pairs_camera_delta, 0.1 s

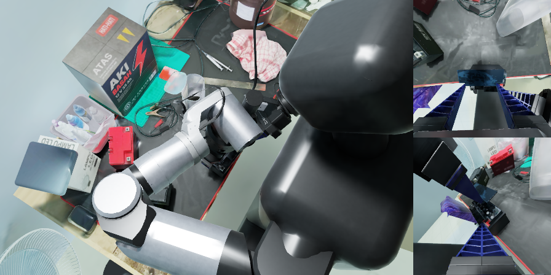R 106 13 951, -73 61 29, -26 -65 71, 0. L 33 35 912, -9 23 97, 59 -77 24, 75. Camera 1010, 1 -28 -96

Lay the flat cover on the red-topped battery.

R: position x=+2 y=+0 z=+4 rotation rx=+0.1 ry=+0.6 rz=-0.2 | L: position x=-36 y=-5 z=+0 rotation rx=+0.5 ry=-0.7 rz=-2.4 grip=-10
